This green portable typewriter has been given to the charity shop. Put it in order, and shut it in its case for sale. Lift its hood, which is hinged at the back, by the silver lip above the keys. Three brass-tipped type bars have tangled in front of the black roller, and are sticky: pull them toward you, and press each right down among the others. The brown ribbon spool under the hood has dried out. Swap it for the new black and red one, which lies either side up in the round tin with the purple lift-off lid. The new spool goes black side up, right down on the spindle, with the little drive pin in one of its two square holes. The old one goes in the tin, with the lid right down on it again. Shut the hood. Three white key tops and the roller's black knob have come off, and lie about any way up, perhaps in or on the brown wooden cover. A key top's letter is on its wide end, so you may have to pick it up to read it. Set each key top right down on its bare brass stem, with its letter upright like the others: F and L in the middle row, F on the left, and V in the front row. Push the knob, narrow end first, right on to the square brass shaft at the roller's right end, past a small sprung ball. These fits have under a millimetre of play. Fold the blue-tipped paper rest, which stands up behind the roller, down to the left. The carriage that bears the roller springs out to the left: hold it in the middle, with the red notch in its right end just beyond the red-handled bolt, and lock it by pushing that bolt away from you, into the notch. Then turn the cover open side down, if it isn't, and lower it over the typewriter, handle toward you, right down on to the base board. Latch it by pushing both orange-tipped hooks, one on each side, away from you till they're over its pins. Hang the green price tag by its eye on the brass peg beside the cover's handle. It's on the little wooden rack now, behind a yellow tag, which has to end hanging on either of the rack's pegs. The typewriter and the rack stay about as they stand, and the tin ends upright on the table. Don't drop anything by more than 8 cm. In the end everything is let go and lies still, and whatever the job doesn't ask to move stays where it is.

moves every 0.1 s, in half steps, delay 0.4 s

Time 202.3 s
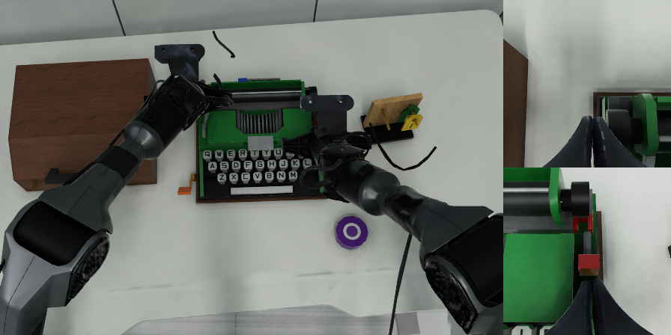C569 R530720359496577564600501505000 L474718373497587550600501505000

L502496502
hold
hold
hold
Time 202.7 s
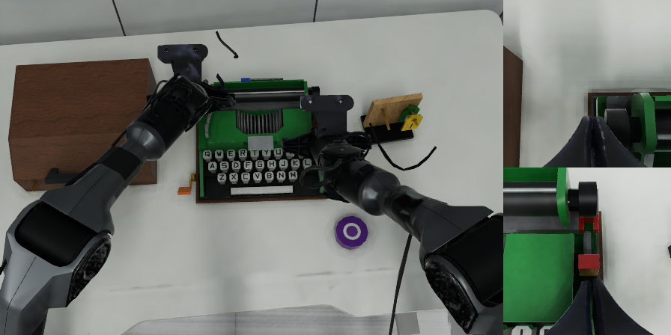C569 R530720359496577564600501505000 L475717373498586550600500504000

hold
L496500502
L492500501
L492500501
L494500502
L494500502
L494500502
L494500502
L494500502
L494500502
L494500502
L496500500
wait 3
